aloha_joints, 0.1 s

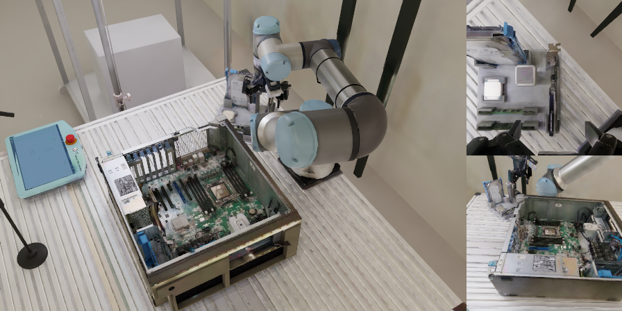R joints -20 -138 148 -103 -91 -157, 52 -211 138, -5 -2 -100, -71 71 2, 89. Camera 739 745 1147, -35 -59 -73, -86 51 0
[-0.357, -2.410, 2.592, -1.798, -1.584, -2.739, 1.00]

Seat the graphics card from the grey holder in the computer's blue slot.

[-0.357, -2.411, 2.592, -1.798, -1.584, -2.738, 0.96]
